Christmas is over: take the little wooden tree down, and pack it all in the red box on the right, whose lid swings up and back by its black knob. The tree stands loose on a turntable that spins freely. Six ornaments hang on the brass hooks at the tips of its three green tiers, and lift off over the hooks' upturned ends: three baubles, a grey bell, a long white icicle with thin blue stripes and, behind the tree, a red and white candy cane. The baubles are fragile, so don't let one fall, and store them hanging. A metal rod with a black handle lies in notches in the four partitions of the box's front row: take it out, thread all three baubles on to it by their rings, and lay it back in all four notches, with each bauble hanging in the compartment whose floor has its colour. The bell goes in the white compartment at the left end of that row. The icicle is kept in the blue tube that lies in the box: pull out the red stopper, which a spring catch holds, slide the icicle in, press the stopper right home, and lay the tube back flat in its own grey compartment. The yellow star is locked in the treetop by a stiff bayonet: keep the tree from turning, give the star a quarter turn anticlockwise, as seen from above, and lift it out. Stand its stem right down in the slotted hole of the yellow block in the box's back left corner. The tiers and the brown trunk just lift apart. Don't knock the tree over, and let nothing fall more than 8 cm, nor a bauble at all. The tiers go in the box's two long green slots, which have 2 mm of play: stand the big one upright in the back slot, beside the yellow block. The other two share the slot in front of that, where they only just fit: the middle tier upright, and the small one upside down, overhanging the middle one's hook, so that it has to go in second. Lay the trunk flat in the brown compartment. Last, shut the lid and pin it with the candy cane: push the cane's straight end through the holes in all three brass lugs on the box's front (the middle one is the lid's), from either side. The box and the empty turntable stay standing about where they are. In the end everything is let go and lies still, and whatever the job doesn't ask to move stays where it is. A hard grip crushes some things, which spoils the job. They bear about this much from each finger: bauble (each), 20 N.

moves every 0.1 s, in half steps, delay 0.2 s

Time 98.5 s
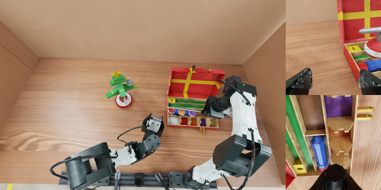C563 R575677314477597502485498401017 L514681314536523590593501462048

R566492490506490498500 L511492487498544506500
R573490486504488498500 L515496483498550508500
R560490491504490498500 L509496485498540506500
R561502489504490498500 L513494481498544506500
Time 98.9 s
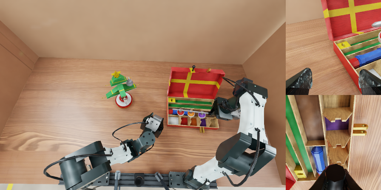C563 R586676312477597502486498401017 L515681314551526582584502446048

R563510489504488498500 L515496479496550506500
R552530491504490500500 L511496481496556508500
R534546494504492500500 L515496475496562508500
R512550495502492500500 L518496469496566506500
